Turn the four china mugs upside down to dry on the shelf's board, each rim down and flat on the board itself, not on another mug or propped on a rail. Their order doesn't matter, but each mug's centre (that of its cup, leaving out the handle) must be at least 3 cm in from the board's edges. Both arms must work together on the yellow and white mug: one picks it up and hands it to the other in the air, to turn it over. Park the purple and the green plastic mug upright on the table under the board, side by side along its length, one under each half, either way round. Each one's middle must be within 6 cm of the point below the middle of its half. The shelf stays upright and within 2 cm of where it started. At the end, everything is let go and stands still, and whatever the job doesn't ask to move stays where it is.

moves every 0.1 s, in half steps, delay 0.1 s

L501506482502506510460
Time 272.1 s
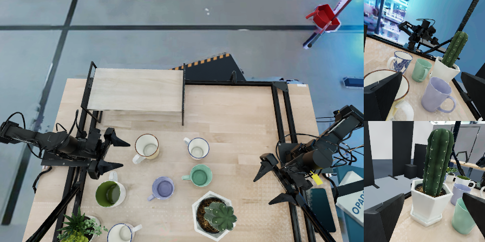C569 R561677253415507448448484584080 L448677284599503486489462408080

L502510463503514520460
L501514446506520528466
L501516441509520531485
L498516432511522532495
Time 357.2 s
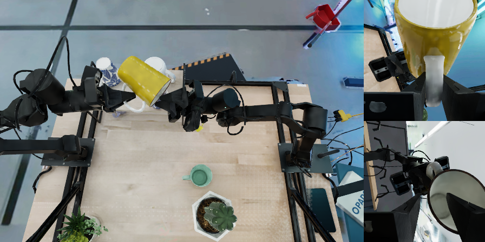C569 R480630314412455487545411502035 L465619312599508514512405470013

R527512504 L469538521513492518490
R524512504 L465546522515492522490
R521510501 L460552525518492525490
R518508501 L458556527519492526490
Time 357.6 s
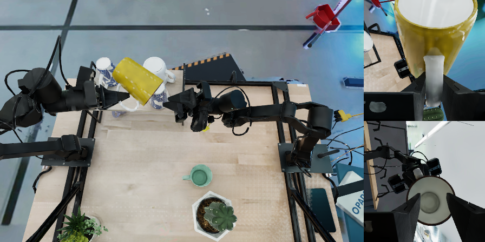C569 R486633315412455487545411502035 L458628317596520521527412462013

R516506501 L457554525519492526490
R514506502 L455552527518490525490
R511506503 L455554527516490526490
R510504501 L455554527518492528490
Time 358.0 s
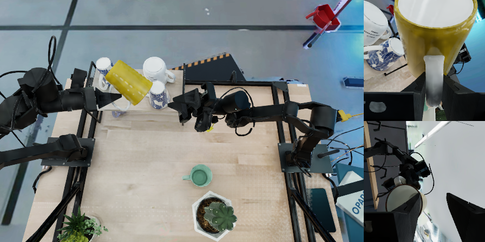C569 R488634315412455487545411502035 L448638322590534529544423453013

R506502500 L454552528518492528490
L455554527518492528490
L454554528518492531490
L453552527518494533490
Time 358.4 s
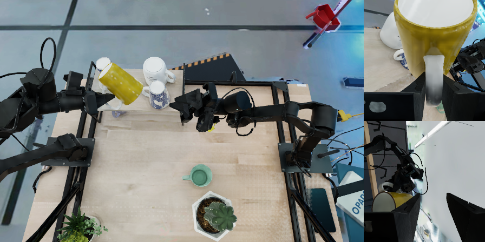C569 R489635315412455487545411502035 L439648327580547538560440447013

L457546525518496533490
L461544524518496531490
L468538522516498529490
L472534521514502529490
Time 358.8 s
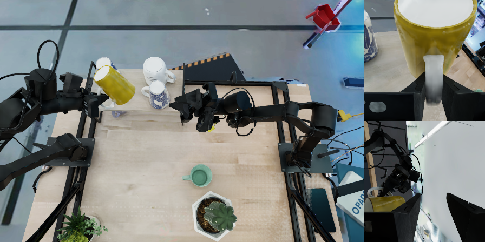C569 R489635315412455487545411502035 L430657332568558545572461442013

L486520512508502518490
L492518512508504518490
L495520511508506521490
L493516510506504517490
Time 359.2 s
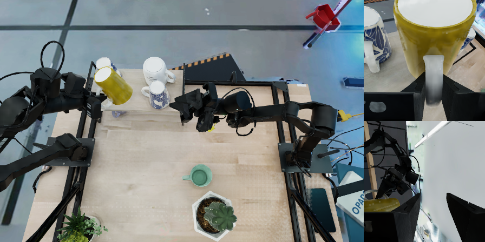C569 R489635315412455487545411502035 L428661334561564546574476437013

L497514509507506515490
L499514510506506517490
L500512508506508517490
L499510507506506514490
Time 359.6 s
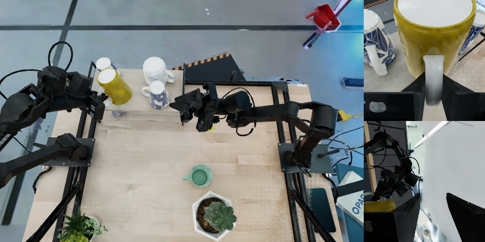C569 R489635315412455487545411502035 L427663336555569547573487433013

L502510507506506514490
L503510506505506513490
L502506504503504508490
L502506504503506508490
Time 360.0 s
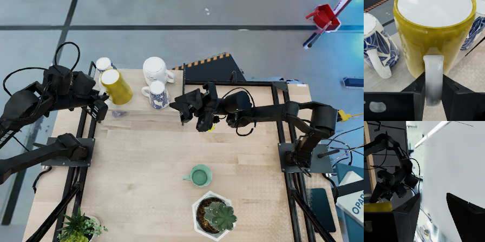C569 R489635315412455487545411502035 L428665337552571547571495430013

L503506506506508511490
L503506506505506510490
L500504503
hold
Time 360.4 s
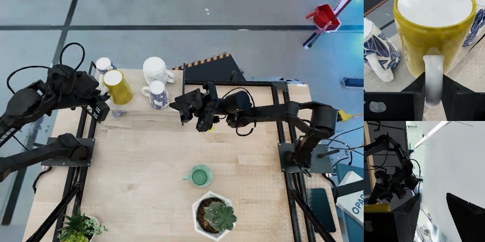C569 R489635315412455487545411502035 L428666338550573547568501427013

hold
hold
L501512499501502499490
L500528497500504497490
L501534496500506497490
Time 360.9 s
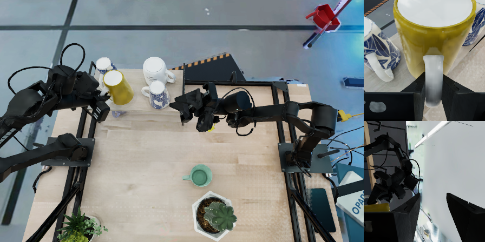C569 R489635315412455487545411502035 L428668338551572547567500426013

L501528499
L501516499
L499514499
L500514500
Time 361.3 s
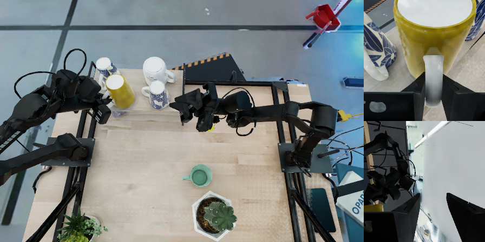C569 R489635315412455487545411502035 L428672337552572546566500425013

L500514500
L501510499
L500512500
L500512497
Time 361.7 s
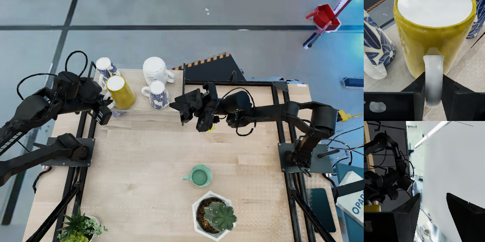C569 R489635315412455487545411502035 L428674337552572546566500425013

L500512500
L500510500
L500508500
hold
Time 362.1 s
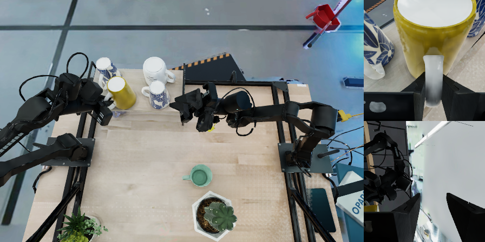C569 R489635315412455487545411502035 L428676338553571546566500425013

L499504499
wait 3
L500502500500500500527
L500502500500500500527
L500502500500500500523
